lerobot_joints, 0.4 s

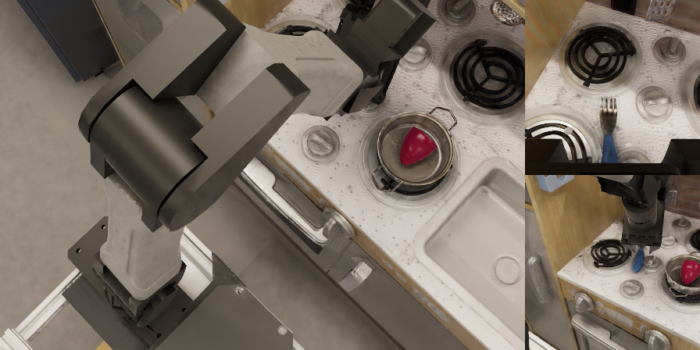R joints -2 108 52 1 -14 -19, 393 11 34, 57 22 -79, 36 -93 0, 33. Camera 61 -137 824, 18 17 -97, 70 -71 0
{"j1.pos": -2.4, "j2.pos": 107.9, "j3.pos": 51.7, "j4.pos": 1.3, "j5.pos": -13.9, "j6.pos": -19.2, "grip.pos": 45}

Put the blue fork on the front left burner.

{"j1.pos": -2.3, "j2.pos": 108.5, "j3.pos": 50.3, "j4.pos": 2.0, "j5.pos": -14.0, "j6.pos": -19.3, "grip.pos": 46}
